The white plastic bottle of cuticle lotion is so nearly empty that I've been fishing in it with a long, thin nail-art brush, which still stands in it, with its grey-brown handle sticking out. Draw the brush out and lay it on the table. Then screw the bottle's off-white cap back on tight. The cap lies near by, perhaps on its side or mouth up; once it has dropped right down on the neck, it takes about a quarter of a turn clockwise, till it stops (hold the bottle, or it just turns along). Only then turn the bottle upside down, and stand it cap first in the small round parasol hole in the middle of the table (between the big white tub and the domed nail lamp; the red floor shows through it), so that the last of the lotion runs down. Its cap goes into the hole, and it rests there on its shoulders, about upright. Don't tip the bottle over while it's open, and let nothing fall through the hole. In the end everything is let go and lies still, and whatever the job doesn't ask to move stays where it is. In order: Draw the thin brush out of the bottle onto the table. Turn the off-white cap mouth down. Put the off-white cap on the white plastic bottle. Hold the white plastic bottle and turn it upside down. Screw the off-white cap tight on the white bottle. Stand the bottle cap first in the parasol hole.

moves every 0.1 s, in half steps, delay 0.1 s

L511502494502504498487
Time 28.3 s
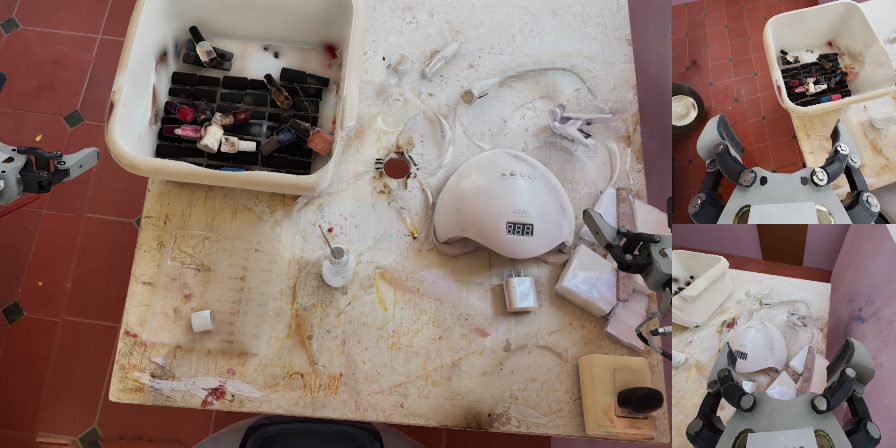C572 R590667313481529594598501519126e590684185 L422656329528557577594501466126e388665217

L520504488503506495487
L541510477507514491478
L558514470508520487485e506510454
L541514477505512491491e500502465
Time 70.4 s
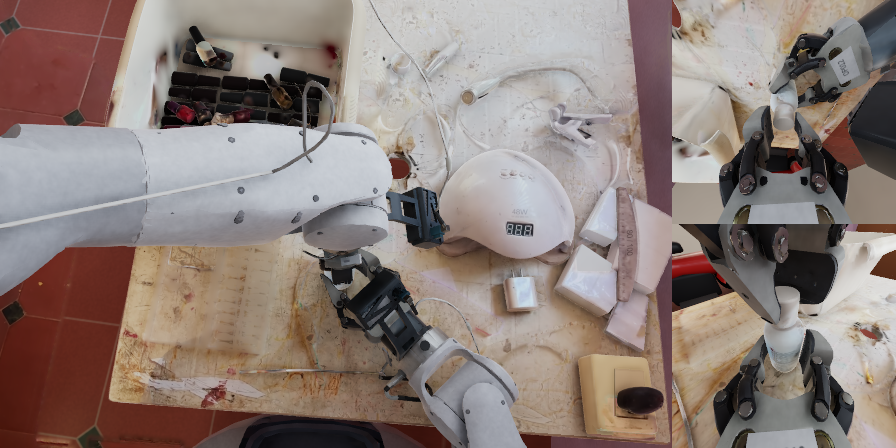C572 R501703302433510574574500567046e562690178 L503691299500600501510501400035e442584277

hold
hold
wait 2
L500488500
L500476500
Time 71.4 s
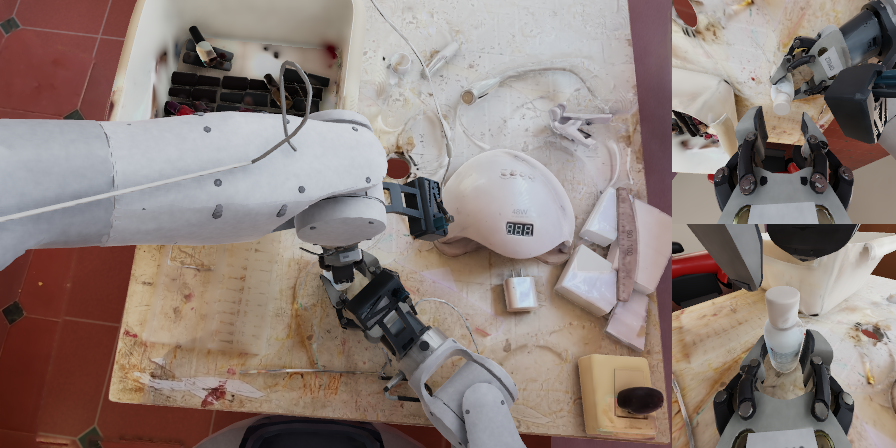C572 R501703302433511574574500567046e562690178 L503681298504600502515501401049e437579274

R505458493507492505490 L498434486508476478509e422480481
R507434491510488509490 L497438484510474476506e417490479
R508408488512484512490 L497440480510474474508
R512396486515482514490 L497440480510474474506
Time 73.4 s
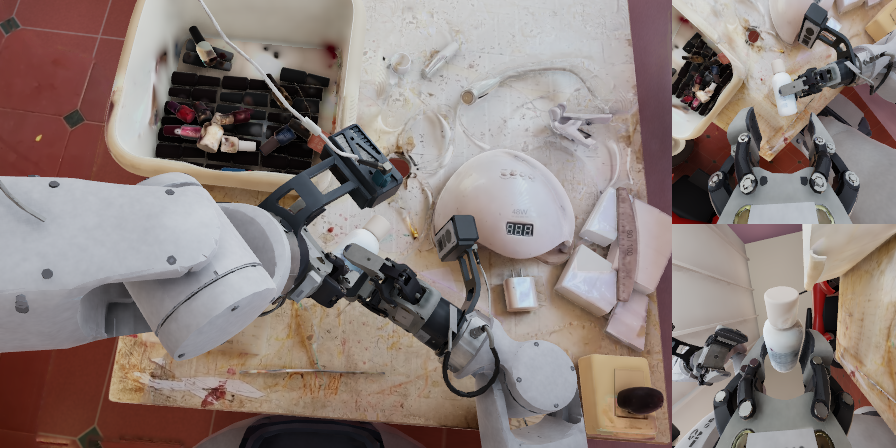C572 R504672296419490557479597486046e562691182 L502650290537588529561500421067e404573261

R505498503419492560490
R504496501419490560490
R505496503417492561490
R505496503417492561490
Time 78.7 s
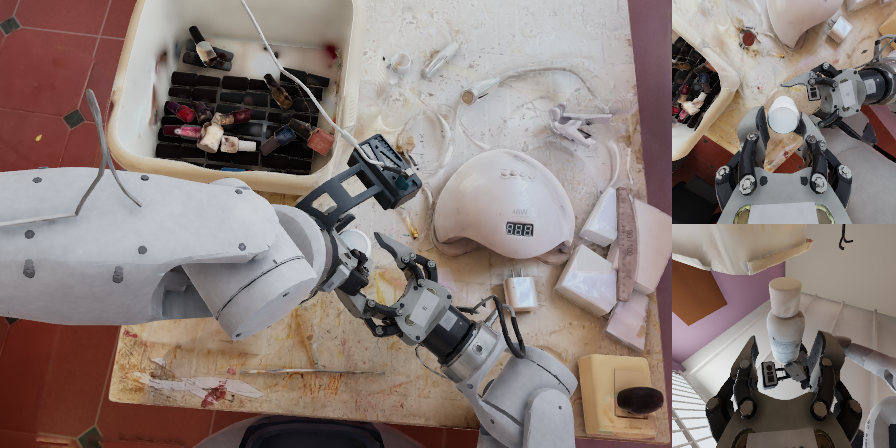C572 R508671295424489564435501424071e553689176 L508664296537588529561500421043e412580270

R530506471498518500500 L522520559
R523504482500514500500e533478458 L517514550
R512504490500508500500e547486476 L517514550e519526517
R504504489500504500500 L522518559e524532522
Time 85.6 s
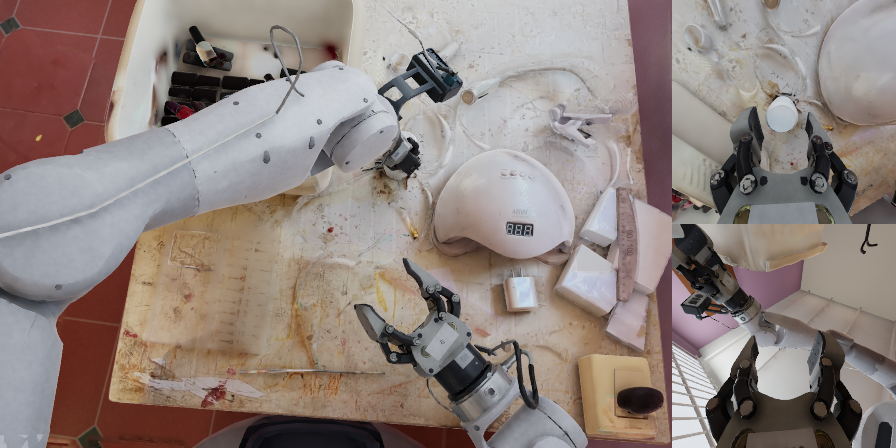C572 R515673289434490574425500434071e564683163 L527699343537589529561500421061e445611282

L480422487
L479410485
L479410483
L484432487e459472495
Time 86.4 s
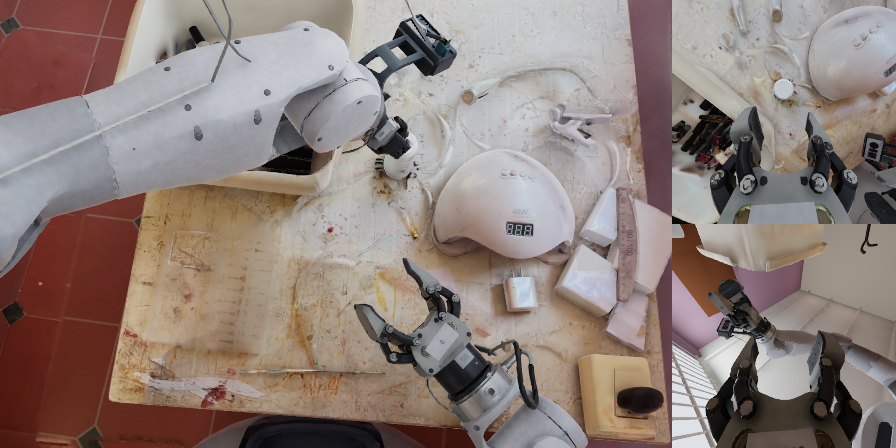C572 R515673289434490574425500434071e564683163 L521677339537588529561500421061e434599281

L498496500
hold
hold
hold
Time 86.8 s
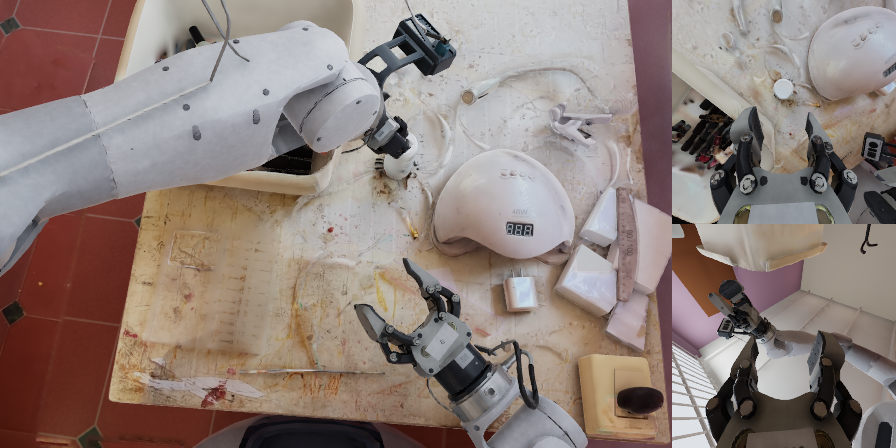C572 R515673289434490574425500434071e564683163 L521677339537588529561500421061e433599281

hold
hold
hold
hold
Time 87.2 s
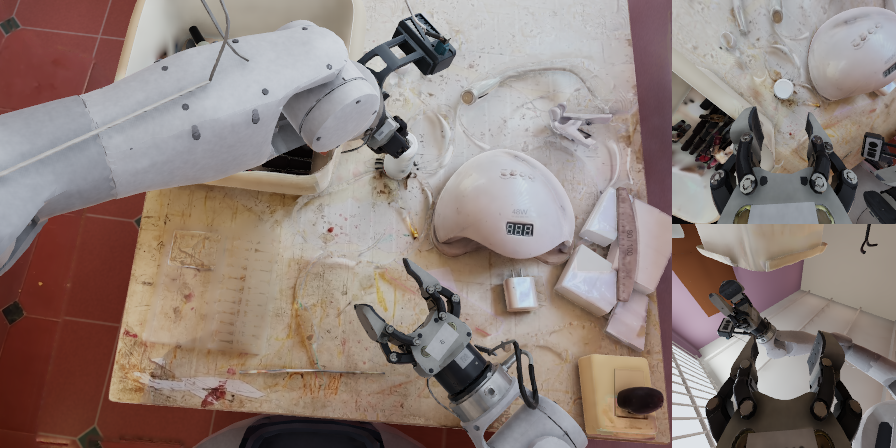C572 R515673289434490574425500434071e564683163 L521677339537588529561500421061e433599281

hold
hold
hold
hold
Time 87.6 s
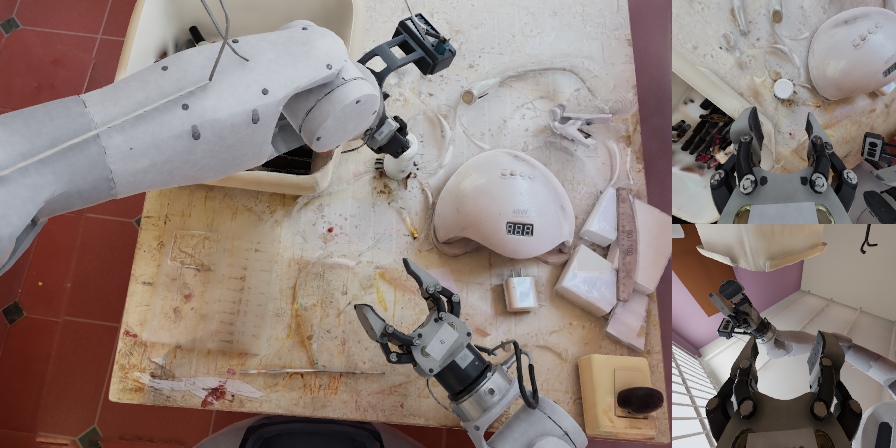C572 R515673289434490574425500434071e564683163 L521677339537588529561500421061e433599281

hold
hold
hold
hold
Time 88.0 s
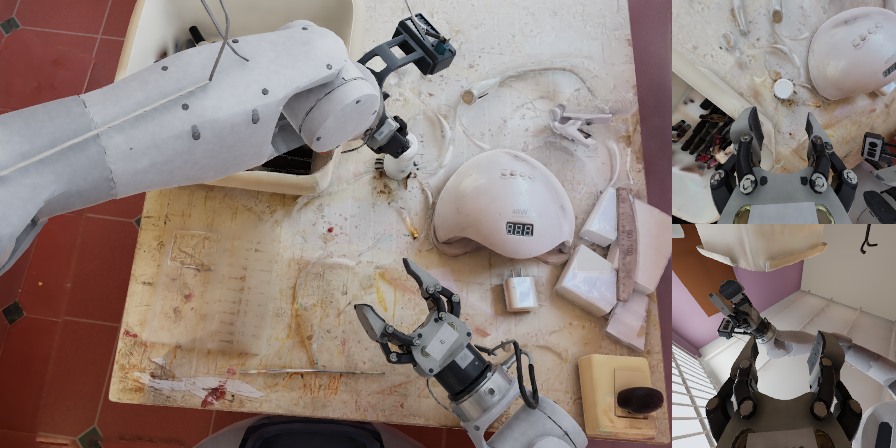C572 R515673289434490574425500434071e564683163 L521677339537588529561500421061e433599281

done
